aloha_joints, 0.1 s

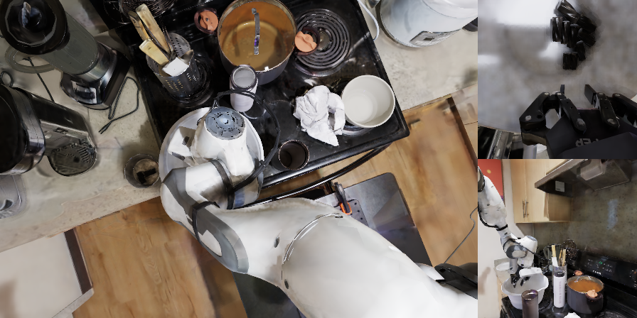R joints 17 8 10 -141 37 145 -95, 394 268 112, -16 33 -93, -99 -4 16, 43. Camera 351 167 916, 6 -3 -100, -37 -93 0
[0.296, 0.146, 0.183, -2.465, 0.640, 2.528, -1.664, 0.50]

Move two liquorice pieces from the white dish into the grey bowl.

[0.293, 0.157, 0.185, -2.460, 0.642, 2.530, -1.667, 0.51]
